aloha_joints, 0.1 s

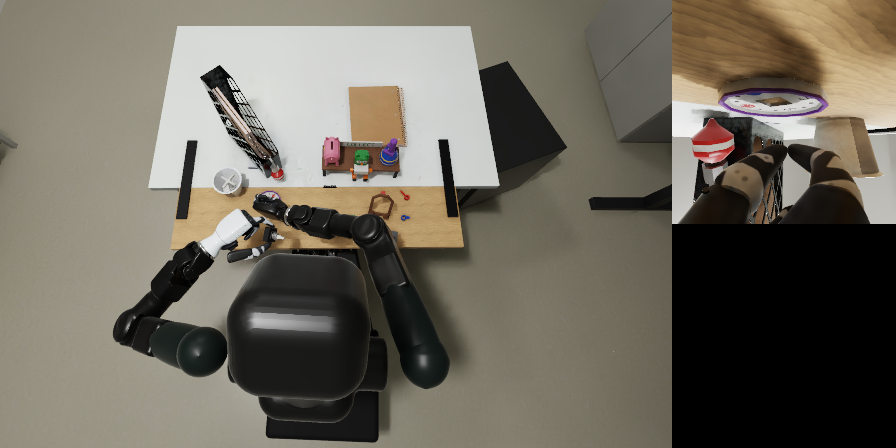R joints -75 6 107 40 -88 9 -2, 481 213 38, 72 46 -51, -55 84 -1, 0, tips 4 65 208, 12 82 200, -3 55 138, -25 64 135, -47 75 136. L joints -9 52 -11 -42 7 4 -15, 298 142 230, -4 -96 -27, 89 -16 42, 37, tips 7 46 189, 16 136 185, 25 88 133, 47 96 126, 69 107 120. Camera 31 -35 1120, 32 0 -95, 4 -100 1
[-0.156, 0.906, -0.191, -0.728, 0.121, 0.070, -0.258, 0.39, 0.007, 0.046, 0.189, 0.016, 0.136, 0.185, 0.025, 0.088, 0.133, 0.047, 0.096, 0.126, 0.069, 0.107, 0.120, -1.316, 0.102, 1.875, 0.701, -1.536, 0.151, -0.030, 0.00, 0.004, 0.065, 0.208, 0.012, 0.082, 0.200, -0.003, 0.055, 0.138, -0.025, 0.064, 0.135, -0.047, 0.075, 0.136]

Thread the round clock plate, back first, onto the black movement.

[-0.156, 0.906, -0.191, -0.728, 0.121, 0.070, -0.258, 0.00, 0.007, 0.046, 0.188, 0.016, 0.136, 0.185, 0.025, 0.088, 0.133, 0.047, 0.096, 0.126, 0.069, 0.107, 0.120, -1.329, 0.115, 1.854, 0.743, -1.480, 0.079, -0.071, 0.00, 0.004, 0.065, 0.208, 0.012, 0.082, 0.200, -0.003, 0.055, 0.138, -0.025, 0.064, 0.135, -0.047, 0.075, 0.135]
